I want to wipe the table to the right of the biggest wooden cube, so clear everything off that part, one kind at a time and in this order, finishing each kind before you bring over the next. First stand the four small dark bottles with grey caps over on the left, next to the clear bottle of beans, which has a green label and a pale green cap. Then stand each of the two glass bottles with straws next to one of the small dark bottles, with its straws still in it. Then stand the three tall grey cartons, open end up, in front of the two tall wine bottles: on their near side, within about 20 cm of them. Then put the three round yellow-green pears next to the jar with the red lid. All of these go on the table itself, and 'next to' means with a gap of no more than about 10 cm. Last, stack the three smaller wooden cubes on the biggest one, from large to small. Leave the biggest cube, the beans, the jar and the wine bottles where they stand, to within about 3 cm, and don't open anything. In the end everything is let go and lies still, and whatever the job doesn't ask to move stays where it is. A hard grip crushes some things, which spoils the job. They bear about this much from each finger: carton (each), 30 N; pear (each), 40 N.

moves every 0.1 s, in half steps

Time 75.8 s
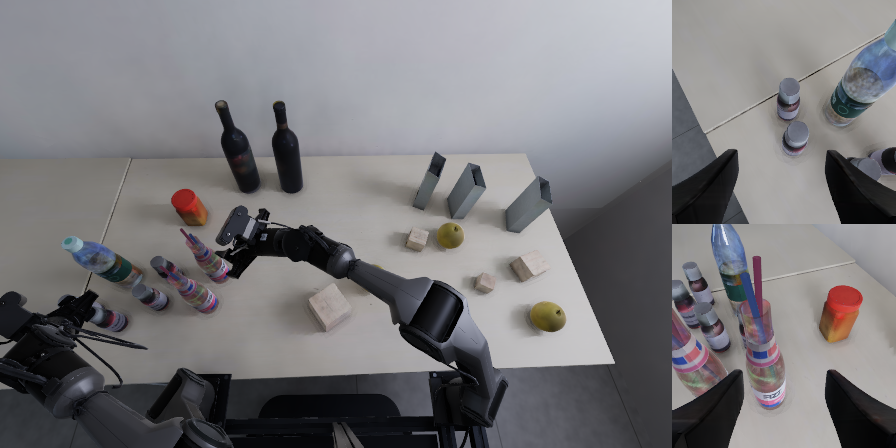C562 R438663329420554527533502594058 L366660285446577534556502583064

R665488572494548484500
R665490572495550487500
R664488569494552489500
R664484569495552491500
R665484568496554494500
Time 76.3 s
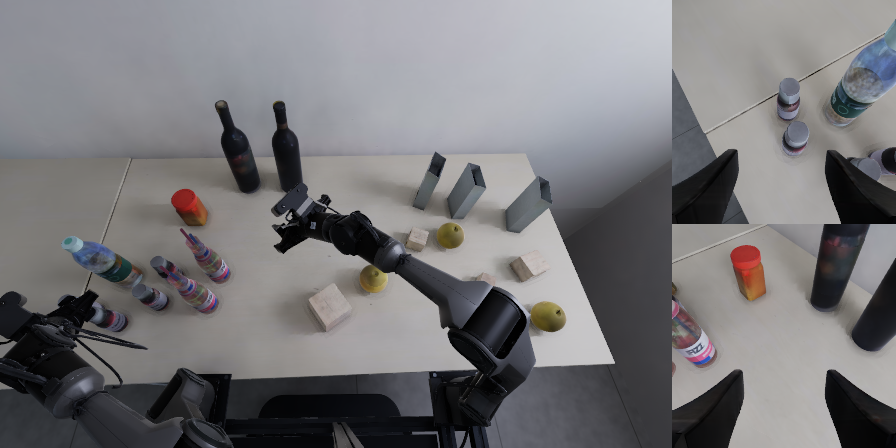C562 R470662344439562548563503577058 L366660285446577534556502583064

R666486566494556493500
R667492562494558493500
R668496560493560495500
R671498559493562495500
R672498555493566495500
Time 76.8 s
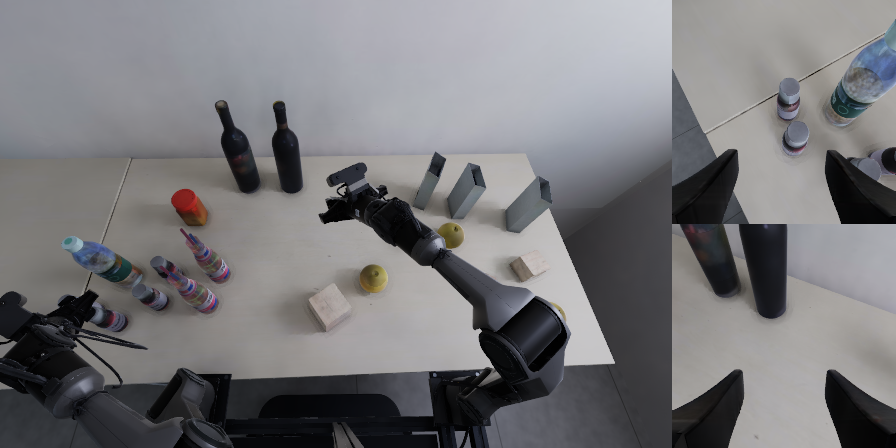C562 R503660358465567566589503545058 L366660285446577534556502583064

R673500554495568498500
R674500552496570498500
R675500550498570499500
R674498547503572499500
R673496549505572498500
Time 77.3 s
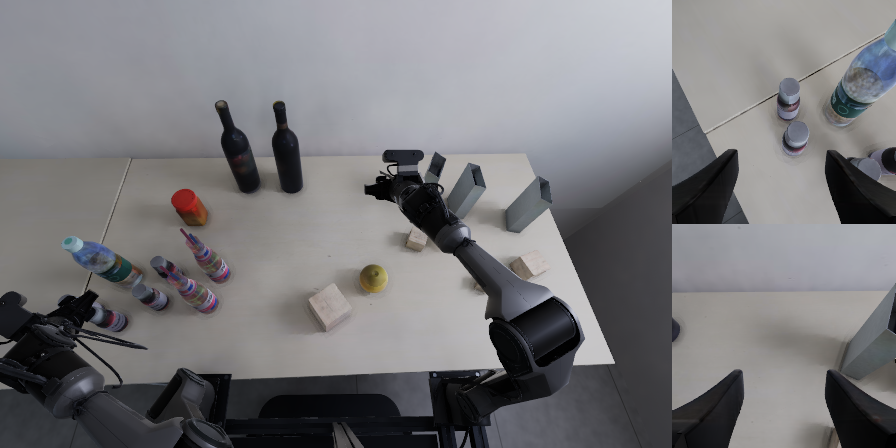C562 R537660369499568573600504498058 L366660285446577534556502583064

R663502551508568497500
R656510553506564496500
R621524548506548496500
R590532544504532495500
R550524526502516496500
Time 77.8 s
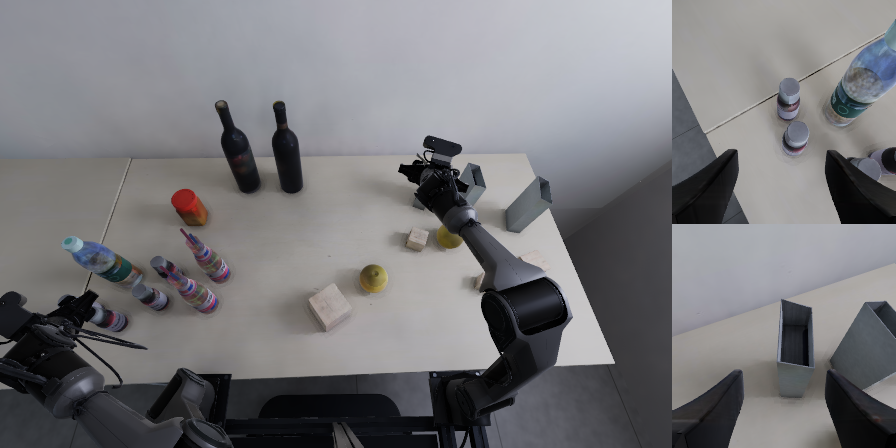C562 R562664379526565571593504463058 L366660285446577534556502583064

R525512513502506496500
R510498507
R507494505
R507496505
R505496504
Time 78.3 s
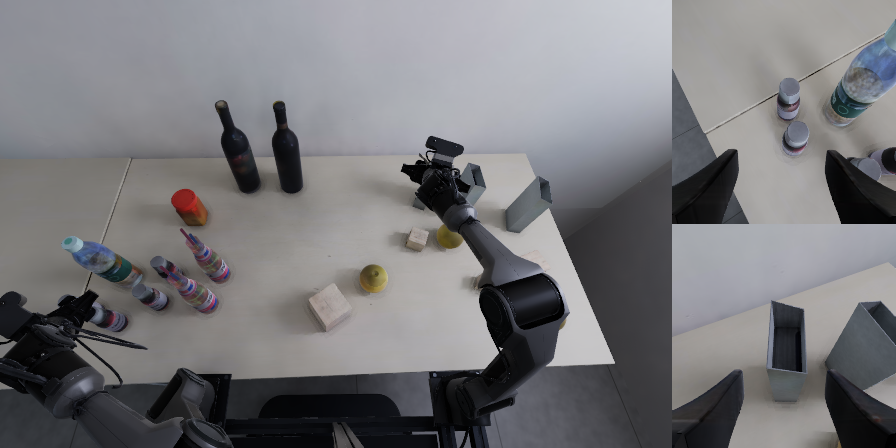C562 R564665379528565571592503461058 L366660285446577534556502583064

R505496504
R503498503
hold
hold
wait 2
R506516511500502500510
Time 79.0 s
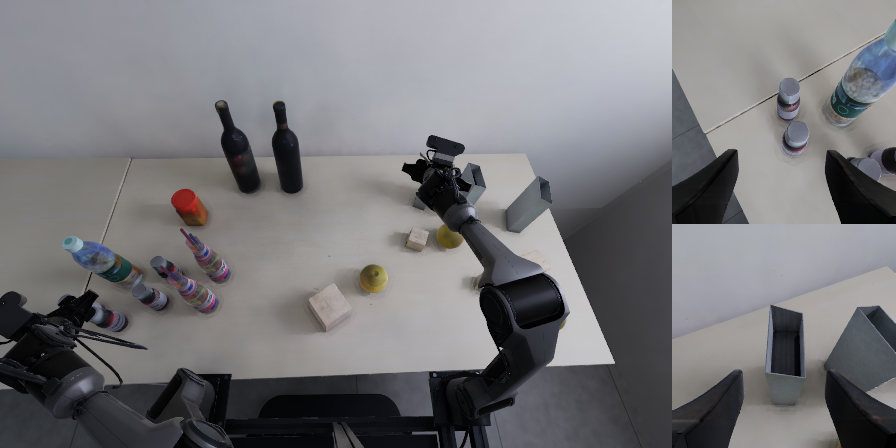C562 R565665380528564571592502462060 L366660285446577534556502583064

R511532524500502500510
R518552538500502500505
R523564547
R523562547
R521556546
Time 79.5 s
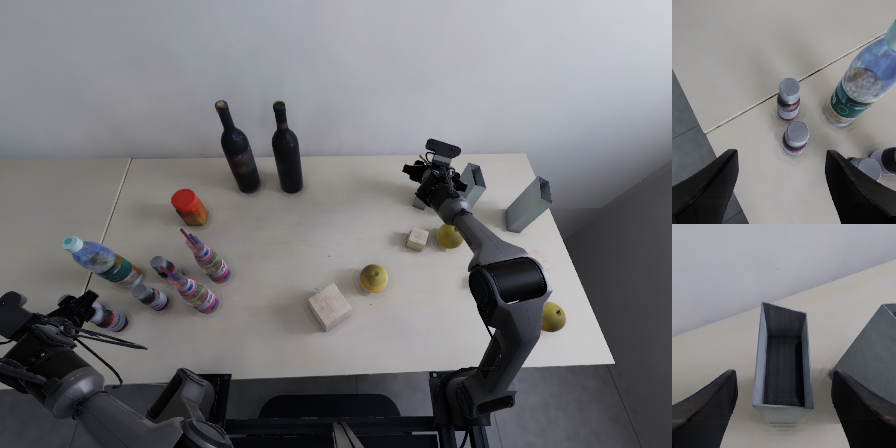C562 R569676388529565571592502460067 L366660285446577534556502583064

R514540537
R511528529
R506512516
R503502508
R499498502
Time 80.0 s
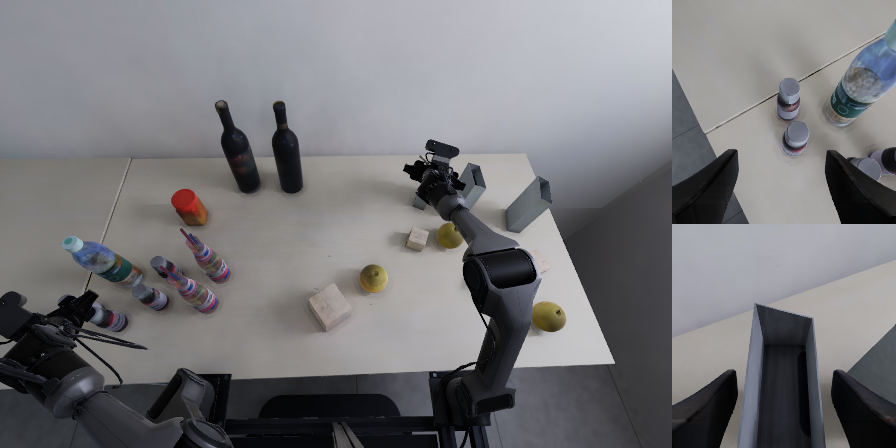C562 R571681393529564571592502461067 L366660285446577534556502583064

hold
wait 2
R501500498500502500495
R500500500500502500495
R500500500500502500492
R499500497498500499492
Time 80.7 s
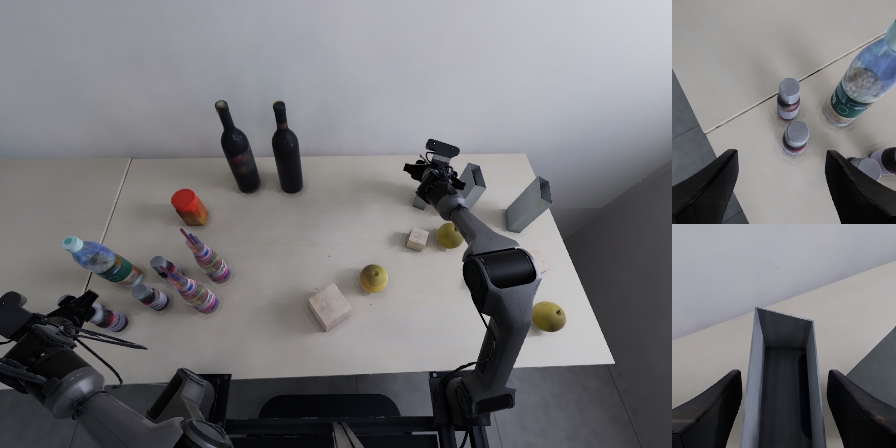C562 R571681393529564571592503460059 L366660285446577534556502583064

R499502497498500499492
R501502498498500499492
R501502498498502499492
R501502498498500499492
R501500498500500500492
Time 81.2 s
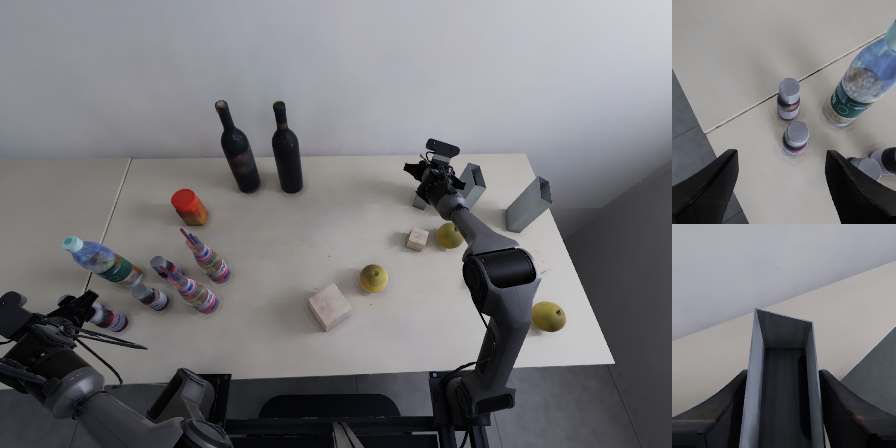C562 R571681393529564571592503460044 L366660285446577534556502583064

R501502498500500500492
R501502498499500502492
R501502498499500502492
R501500498500500500492
R499502497500500500495
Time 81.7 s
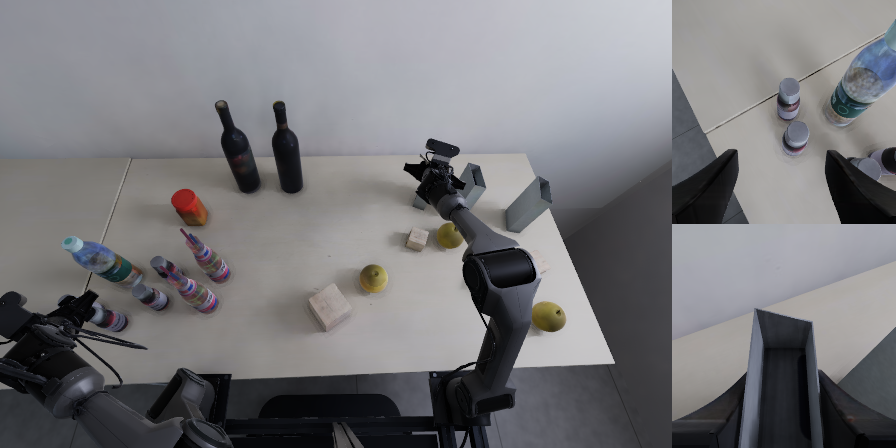C562 R571681393529564571592502460039 L366660285446577534556502583064

R499502497500500500506
R496482498
R493464497498498499500
R469446495500486500500
R444432498502476501500
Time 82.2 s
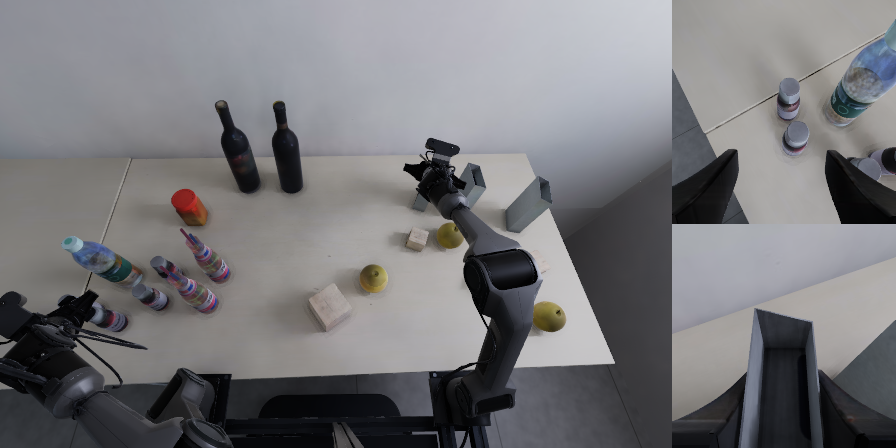C562 R569679391527567569593501462039 L366660285446577534556503583064

R400434498506458501500
R366446498506444501500
R337458494508434501500
R323470490506432501500
R320474487506434501500
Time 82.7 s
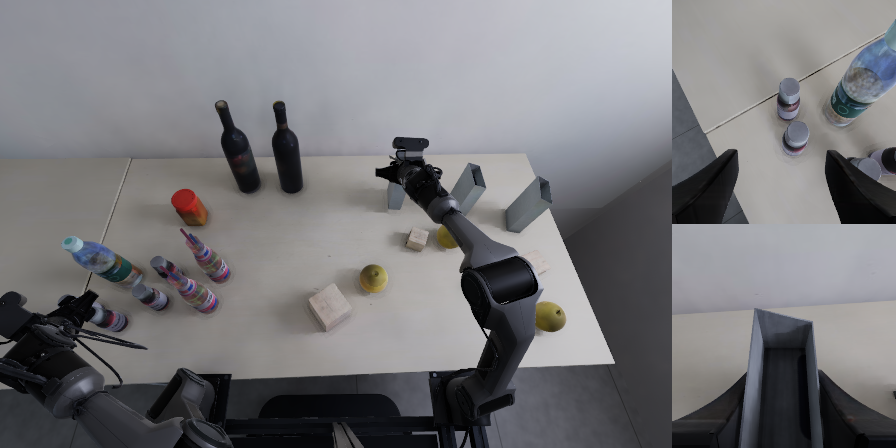C562 R542674389500567574600502499039 L366660285446577534556503583064

R321474485508434501500
R321472485510436502500
R321476485510438502500
R323484482510440502500
R325490476507440503500
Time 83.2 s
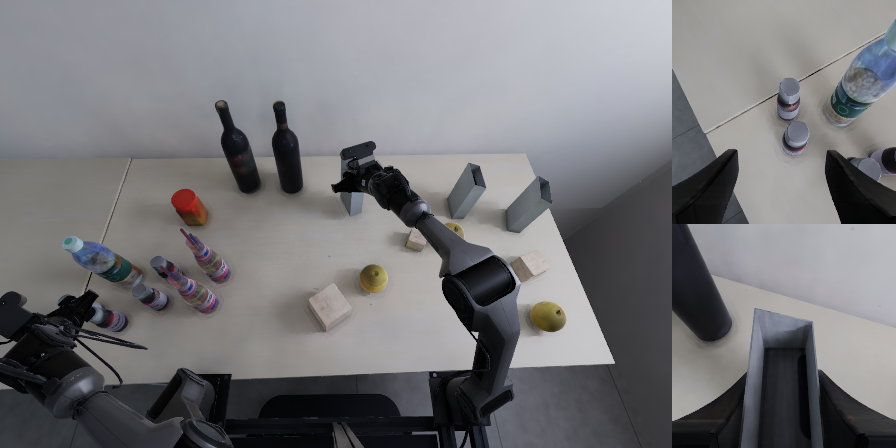C562 R506673383468567567591502541039 L366660285446577534556503583064

R327490477507440503500
R330490480507438503500
R349490491507442503500
R367492499505446502500
R401504507505458502500
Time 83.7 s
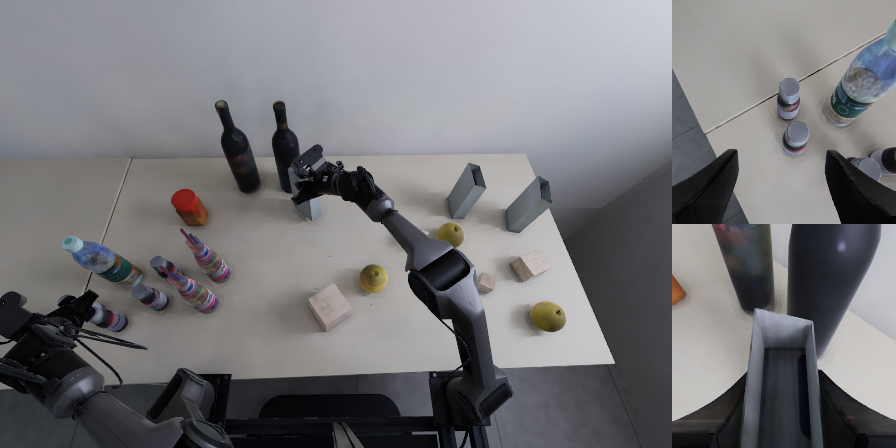C562 R474675379443566549567502574039 L366660285446577534556503583064

R430516511505468502500
R458524510505482502500
R474524509504490502500
R483516508504496502500
R490510509
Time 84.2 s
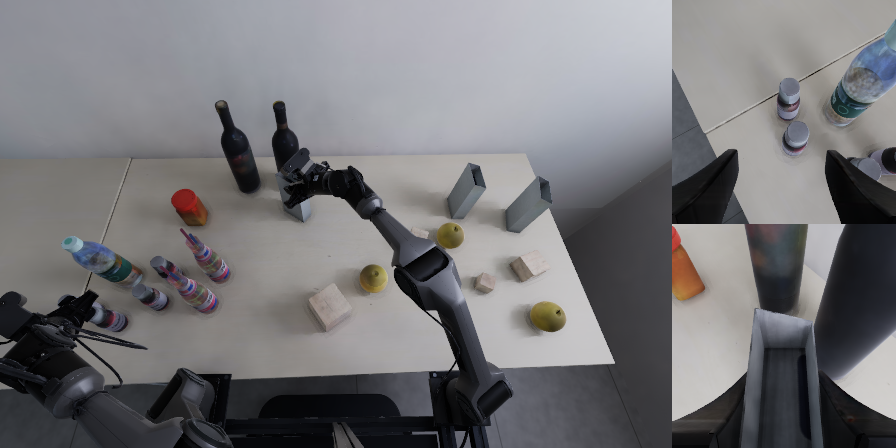C562 R467680380438566543558502581039 L366660285446577534556503583064

R493510506
R495508507
R495508507
R498508505
R498508505
R498508505
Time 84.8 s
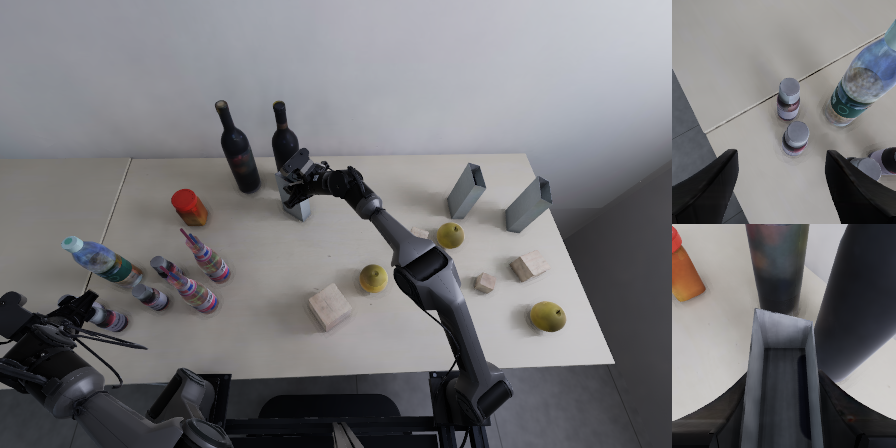C562 R467680380437565543558502581039 L366660285446577534556503583064

R498508505
R498506504
R499506502
R500506500
R500506500
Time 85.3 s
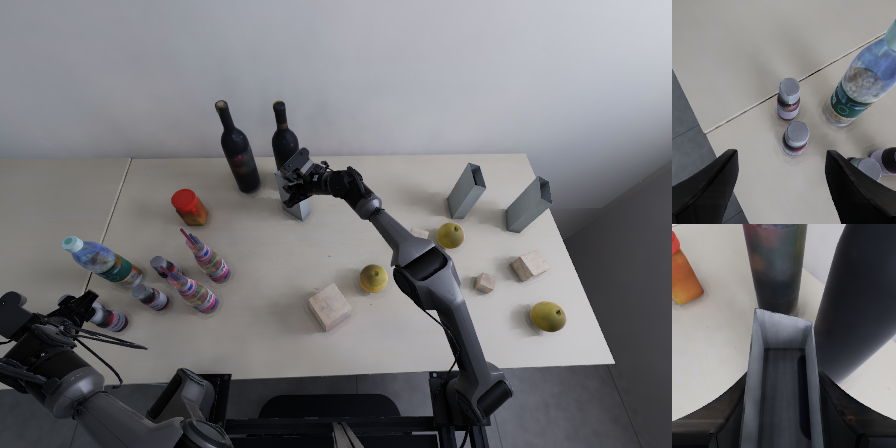C562 R467680381437564544558502581039 L366660285446577534556503583064

R500506500500498500529
R502506501500498500529
R501500498500500500518
R498484499
R499476502
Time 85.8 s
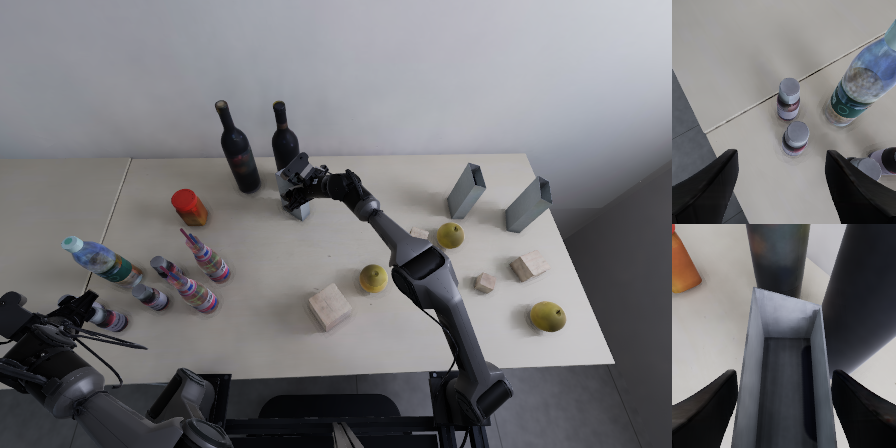C562 R467685380438566542557502582067 L366660285446577534556503583064

R501476503
R501476503
R512468492
R525464483
R552472466497500497500
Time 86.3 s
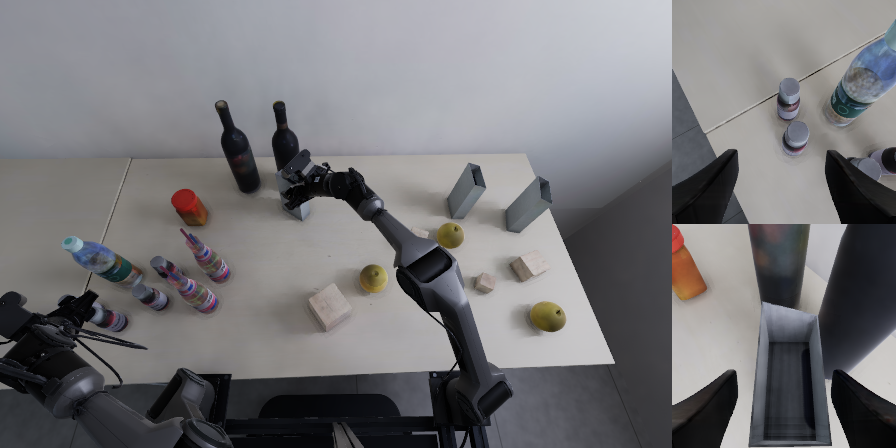C562 R469679378437565543558502582067 L366660285446577534556503583064

R575480454494502493500
R611506446492506488500
R632526442491510485500
R643530451490514487500
R648524462491520490500
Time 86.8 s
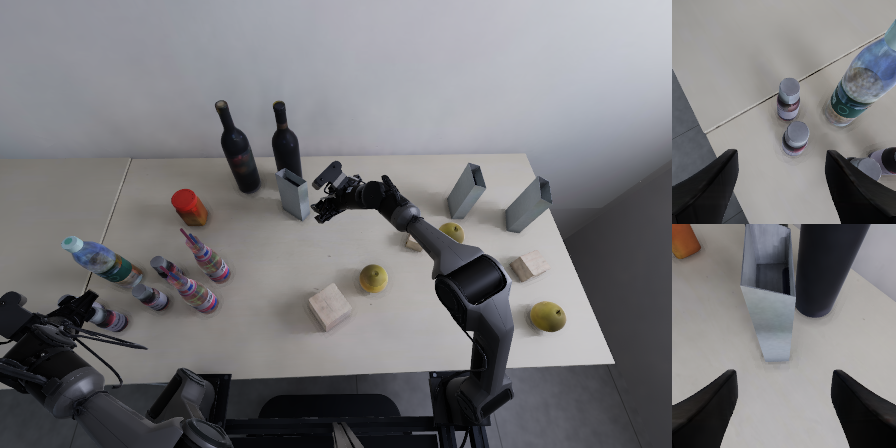C562 R492680366445572542563502578067 L366660285446577534556503583064

R654498482495528496500
R659476495501534498500
R663462506504538502500
R664460508504540502500
R668468506503540503500
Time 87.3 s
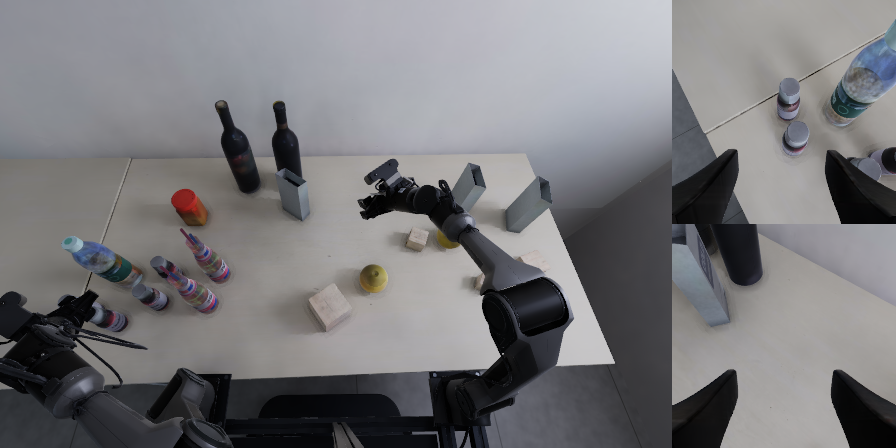C562 R524673366457571555580502560067 L366660285446577534556503583064

R668474499501540503500
R670480496502540501500
R669482493502542501500
R668480495504542502500
R668478495504542502500
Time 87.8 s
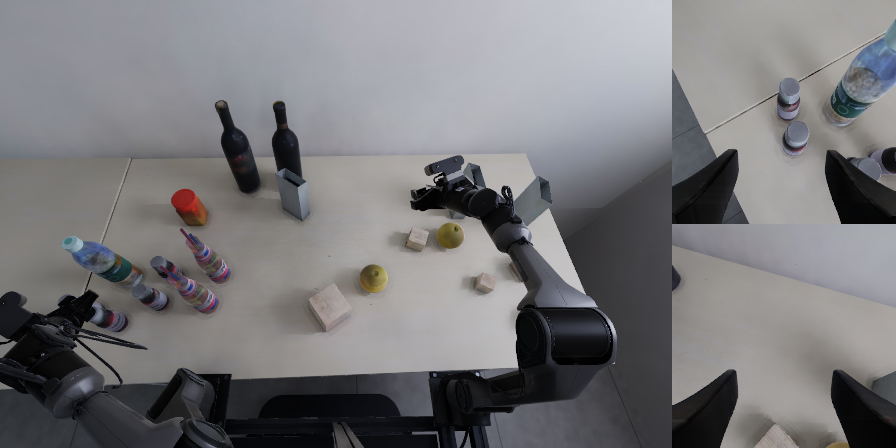C562 R559666366475569568594501534067 L366660285446577534556503583064

R668476495504542502500
R666476494505542502500
R648484497505538502500
R633488501505532502500
R594504515506524501500
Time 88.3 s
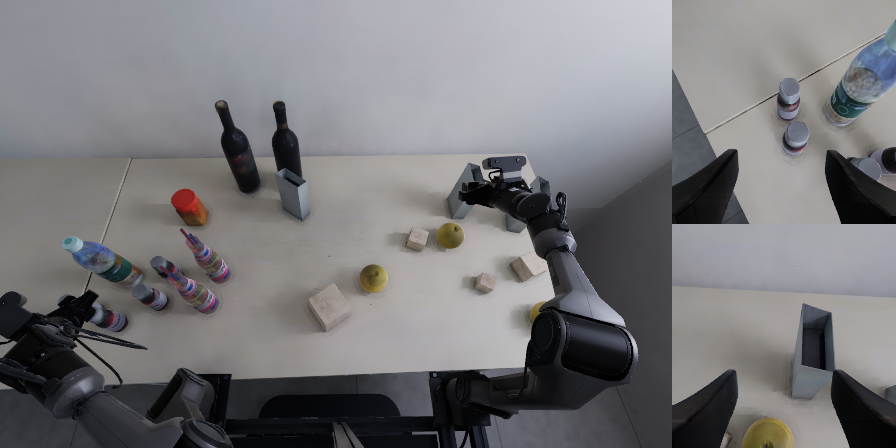C562 R590661366494565576600502507067 L366660285446577534556503583064

R565520526504516502500
R533528523500508500500
R516524513
R510514507
R507510505
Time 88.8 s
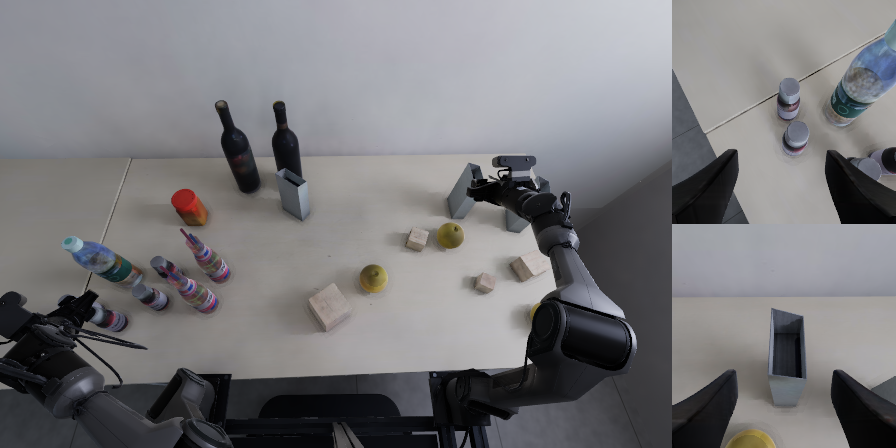C562 R595663369497564577600502502067 L366660285446577534556503583064

R507510505
R507510505
R505508502
R504506502
hold
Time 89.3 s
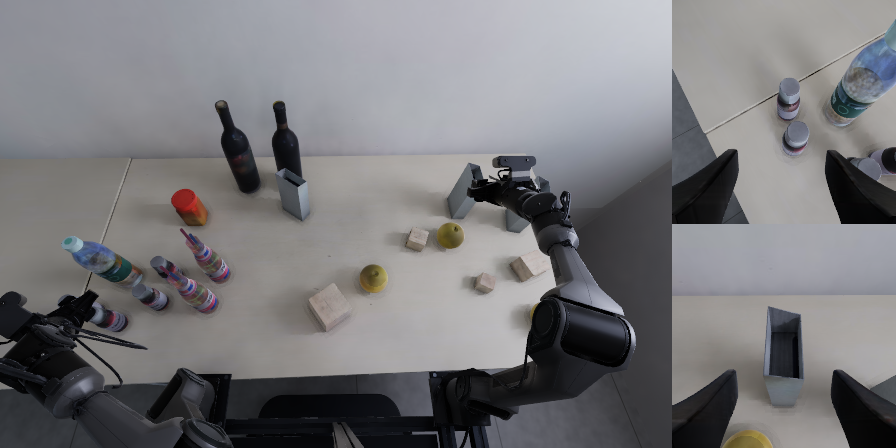C562 R596665369498564576600502502067 L366660285446577534556503583064

hold
hold
hold
R500516511
R499532523
R500550539
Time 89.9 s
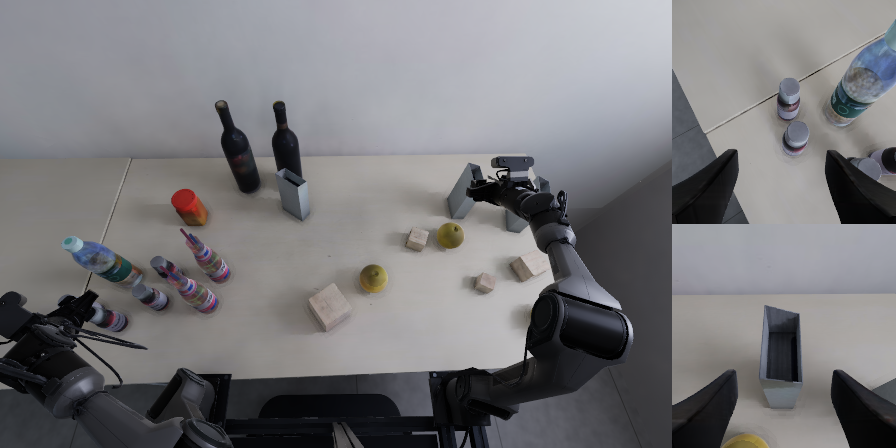C562 R597668371498565576600502501067 L366660285446577534556503583064

R497562551
R497560553
R495554552
R495538541
R495526531
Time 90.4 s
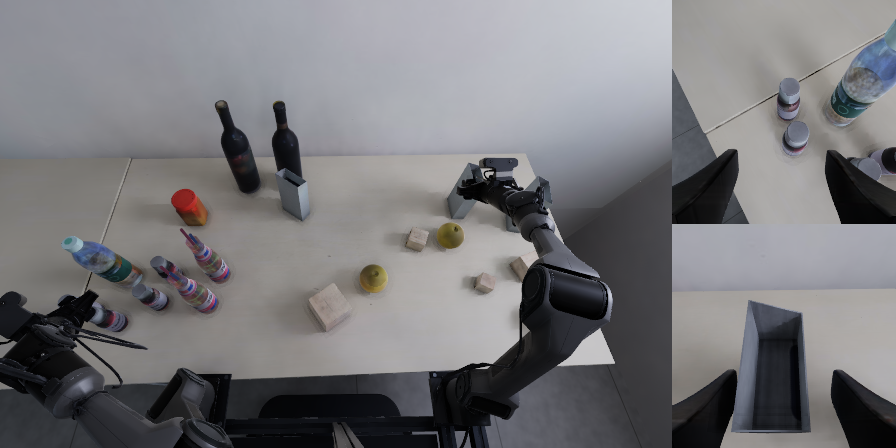C562 R597680381498565576600502501067 L366660285446577534556503583064

R495514517
R494504508
R492500503
R492498503
R492498503
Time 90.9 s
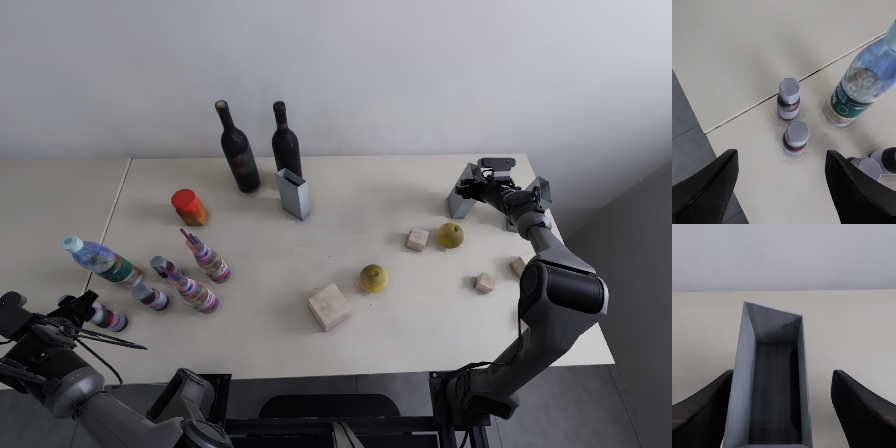C562 R598681382498565576600502501067 L366660285446577534556503583064

R493498501
R493498501
hold
hold
hold
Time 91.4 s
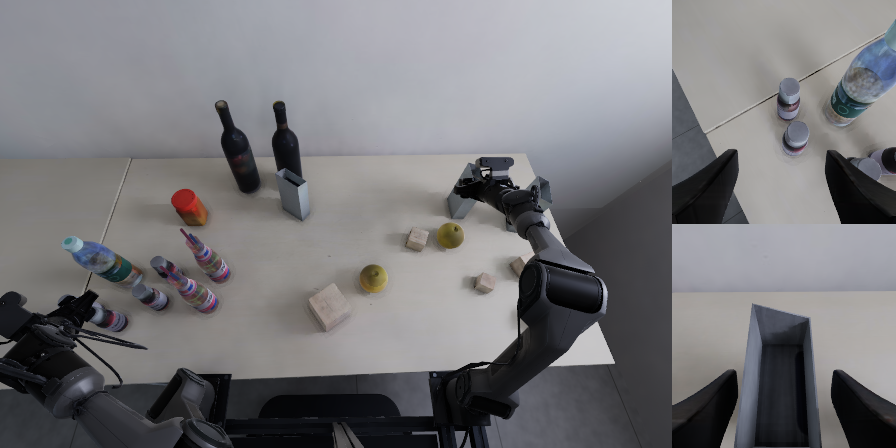C562 R596681383498564576600502501067 L366660285446577534556503583064

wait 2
R500500500500500500495
R501500498500500500495
R503500499500500500492
R500500500500500500492
R500500500500500500492
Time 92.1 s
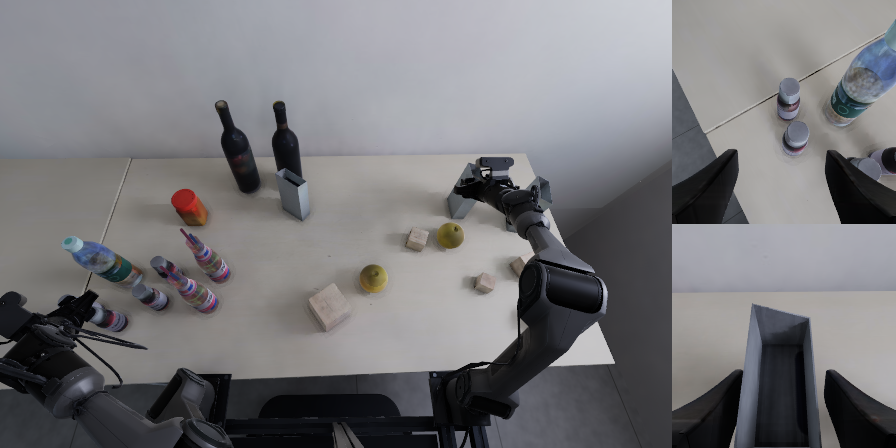C562 R596681383498564576600502501056 L366660285446577534556503583065

R500500500500500500492
R500500500500500500492
R500500500500500500492
R500500500500500500492
R500500500500500500492
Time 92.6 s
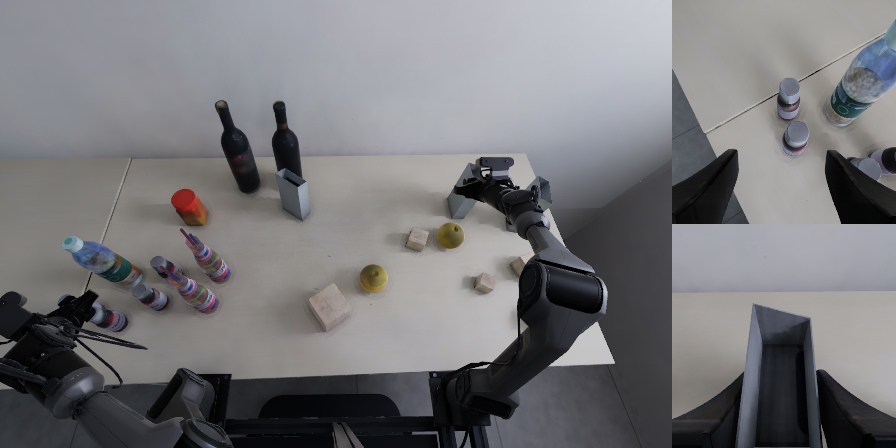C562 R596681383498564576600502501041 L366660285446577534556503583065

R500500500500500500492
R500500500500500500492
R500500500500500500495
R500500500500500500495
R498488499500500500506
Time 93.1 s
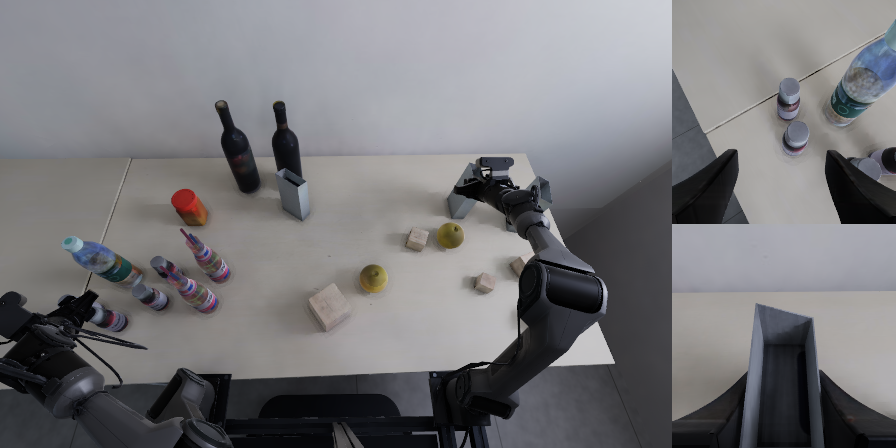C562 R597681383498565576600502501039 L366660285446577534556503583065

R498476499
R477458499500496500500
R455440498502492501500
R412436497502486501500
R379442493502482501500
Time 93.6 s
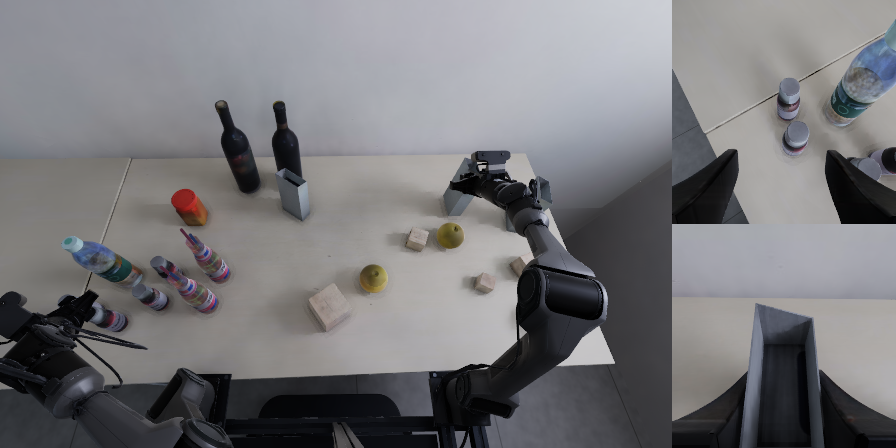C562 R589674382495565576600501505039 L366660285446577534556503583065

R352458488502476501500
R340472481499474502500
R338484471499472502500
R341486465499474502500
R345486461499474502500
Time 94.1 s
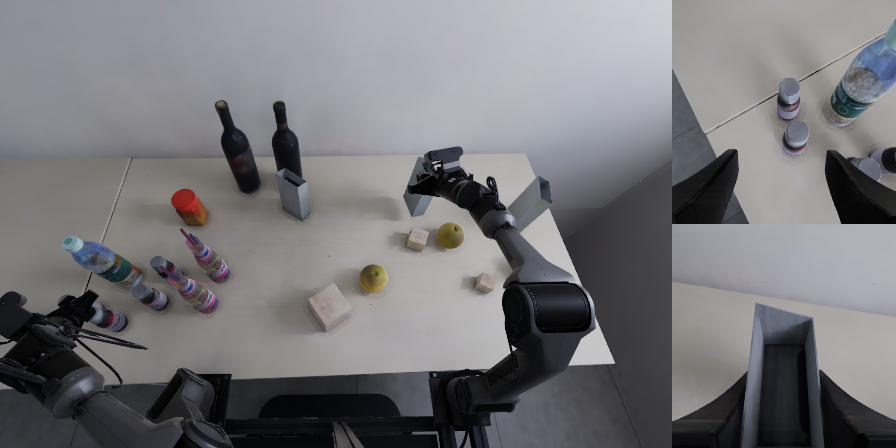C562 R555670378480565573597502525039 L366660285446577534556503583065

R347482461502474501500
R349484456502474501500
R351486452502472501500
R352488444502472501500
R354490440502472501500
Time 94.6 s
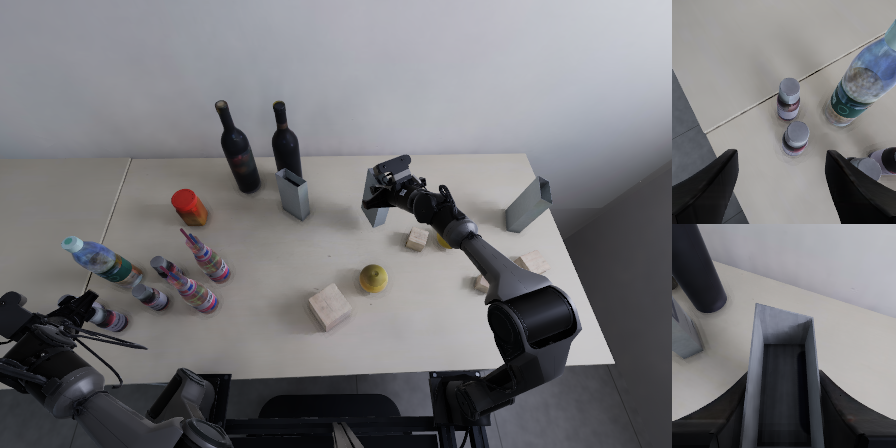C562 R523669368465566567590502544039 L366660285446577534556503583065

R354492440504472502500
R354494440504472502500
R353494447504472502500
R350498454504472502500
R346500468503474503500
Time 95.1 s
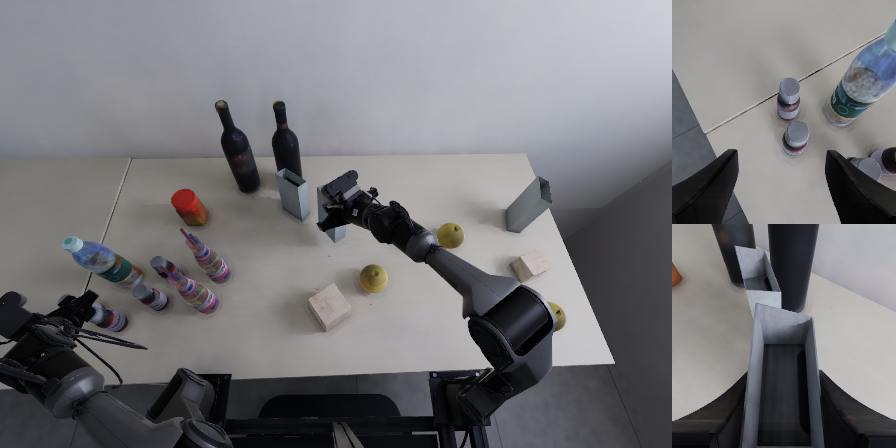C562 R492669356452565559578502562039 L366660285446577534556503583065

R343504475501476503500
R342504488500478500500
R343506499500480500500
R353510512500484500500
R360512522500488500500
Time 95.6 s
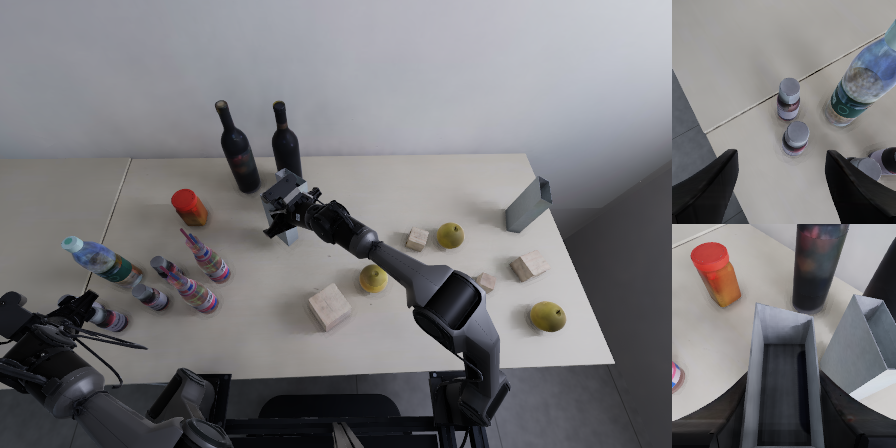C562 R458670355442564551567502574039 L366660285446577534556503583065

R384518526498492499500
R404522526
R432530521499496497500
R450534515
R470534509
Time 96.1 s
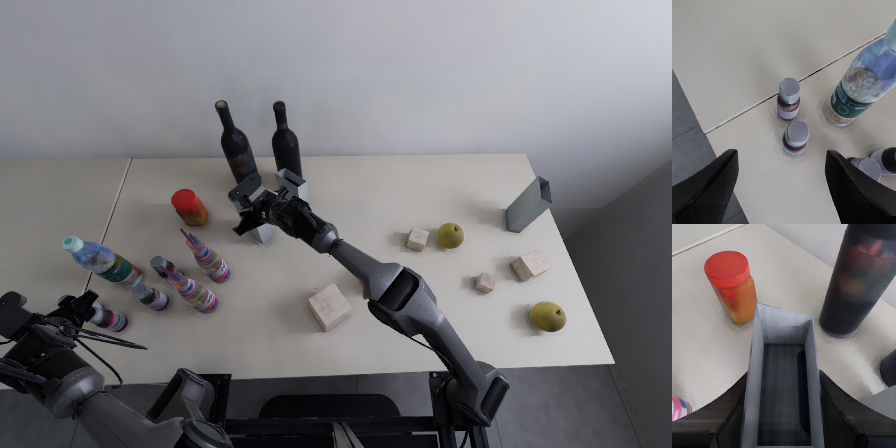C562 R441677360441565548564502576039 L366660285446577534556503583065

R480532506
R489522504
R495516502
R497510501
R497508501
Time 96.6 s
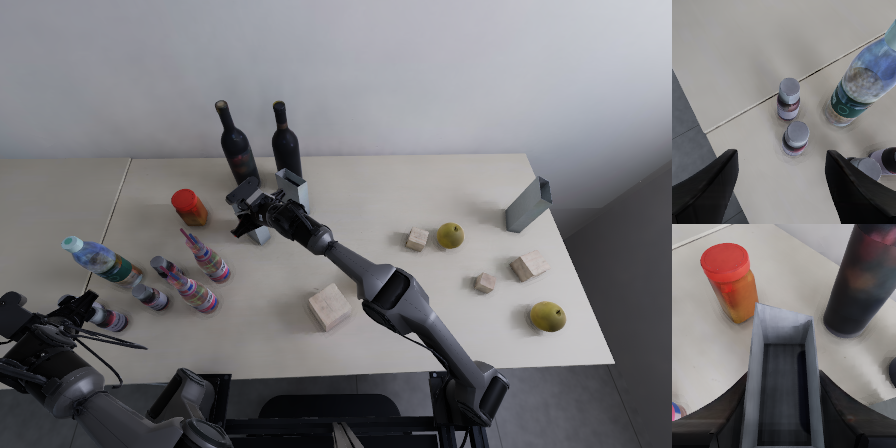C562 R439681360441565548564502577039 L366660285446577534556503583065

R500508500
R500508500
R500508500
R500508500
R500508500
R500508500
R500506500
R500506500
R500506500
R500506500
R500506500
R500504500
R500504500
R500504500
R500504500
R501504498
R501504498
R501504498
R503504499
hold
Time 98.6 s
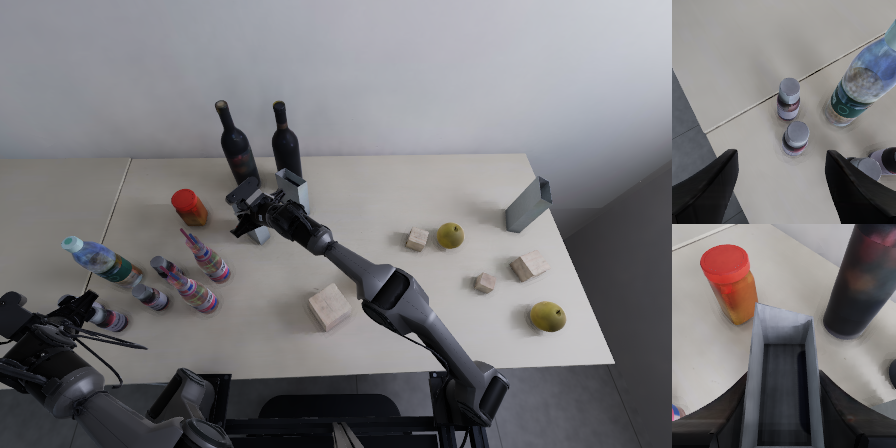C562 R439681361441564549564502576039 L366660285446577534556503583065

hold
hold
R503504499
R503504499498500499530
R503504499498500499530
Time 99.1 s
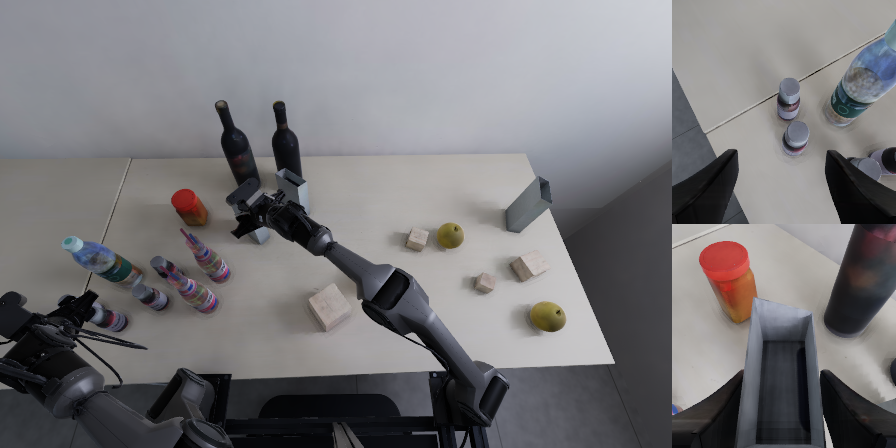C562 R439683360441565548564502576057 L366660285446577534556503583065

R500498500500500500518
R499482502
R497476503
R497476503
R497478501
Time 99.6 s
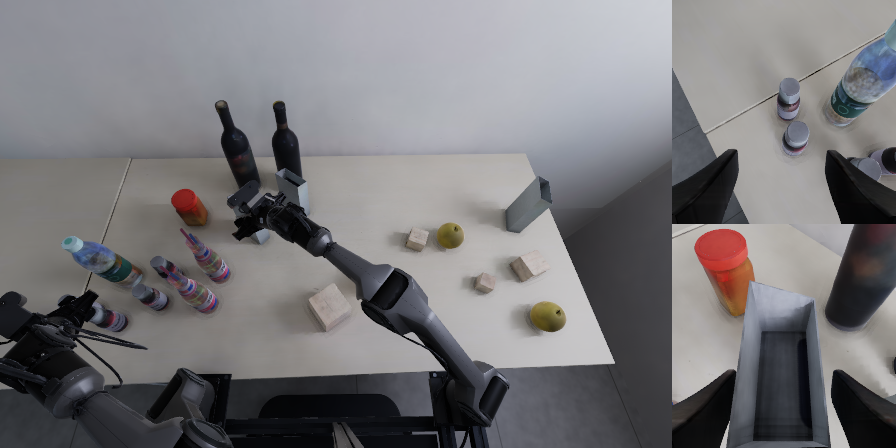C562 R439684360442566548564502576067 L366660285446577534556503583065

R508470492
R517464486
R542462468498500499500
R561464455497500497500
R597482442491502492500
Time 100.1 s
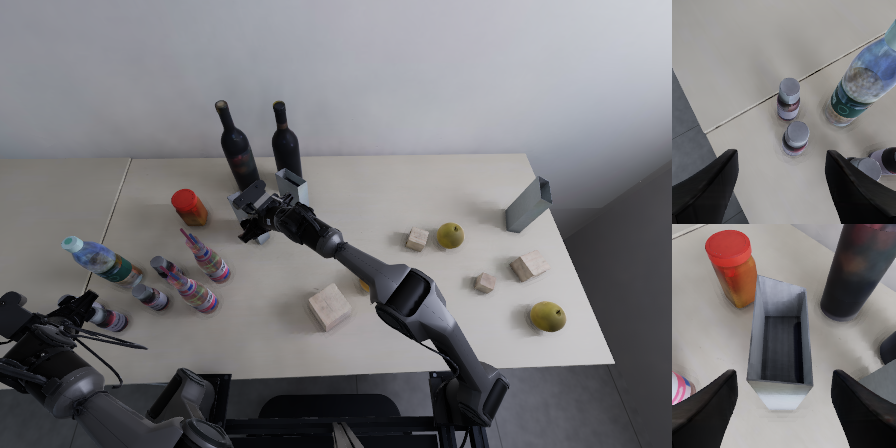C562 R447678354444568546565502576067 L366660285446577534556503583065

R623498438488506488500
R649510449487510485500
R663516462487514485500
R671506483488518488500
R674494497491522492500
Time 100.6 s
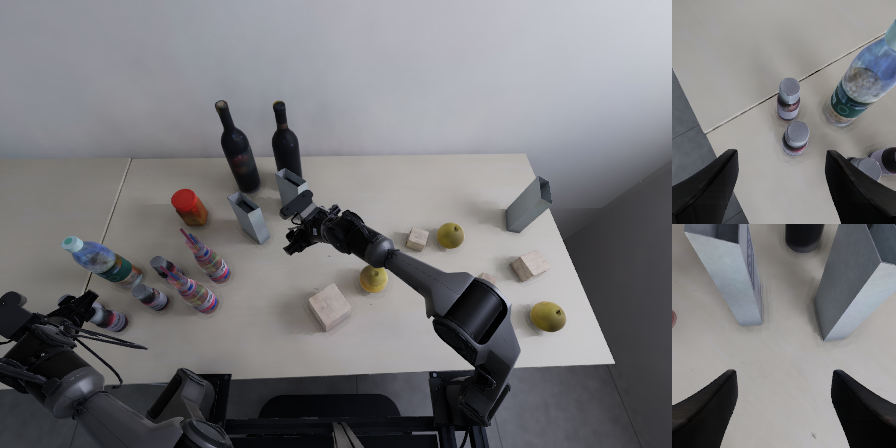C562 R478678345455578544572502570067 L366660285446577534556503583065

R674480511492526492500
R674476517494528493500
R673476519492530494500
R674478517492530494500
R675480515491530496500
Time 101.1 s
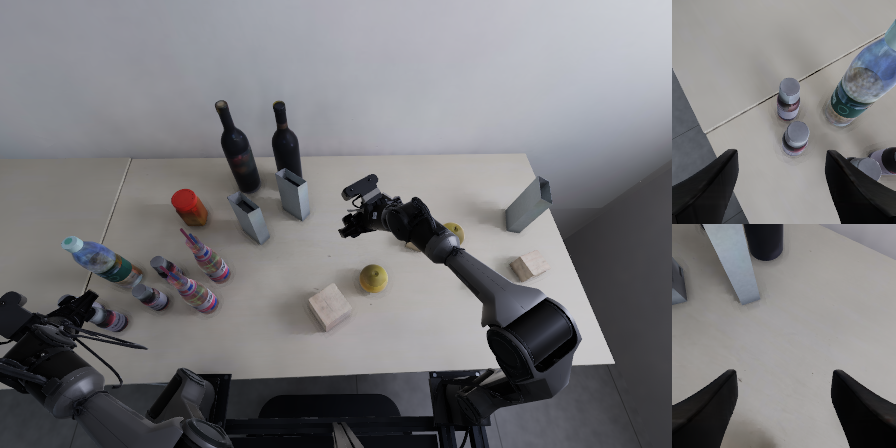C562 R514671350467581550585502553067 L366660285446577534556503583065

R674484511493530497500
R675488509493530497500
R674490506493530497500
R673492503493530497500
R672492501495530498500
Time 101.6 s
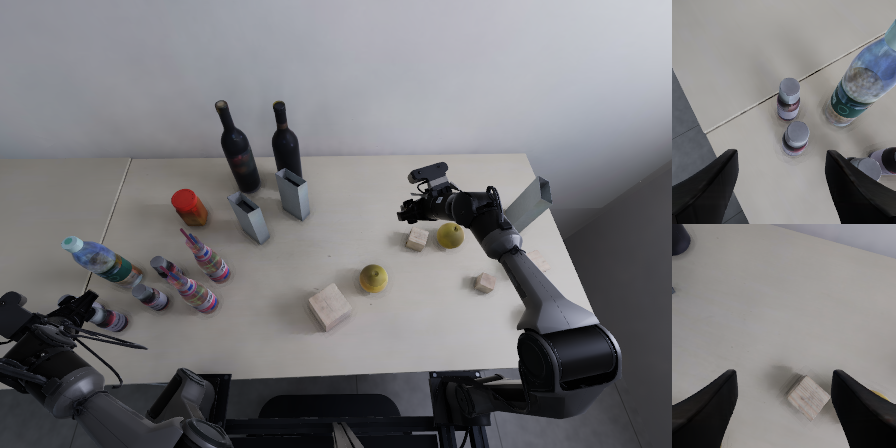C562 R551666354481582554595502531067 L366660285446577534556503583065

R673492499494530499500
R673490499496530500500
R670484500497530501500
R669482504502530501500
R670486506502530501500
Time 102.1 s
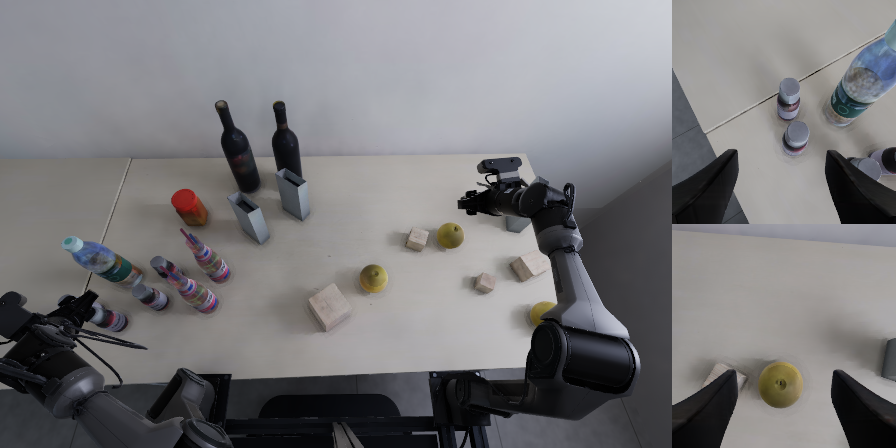C562 R588661355494582557600501508067 L366660285446577534556503583065

R670490506502530501500
R671492507502530501500
R670492506504530502500
R663500508504528502500
R653506510505526502500
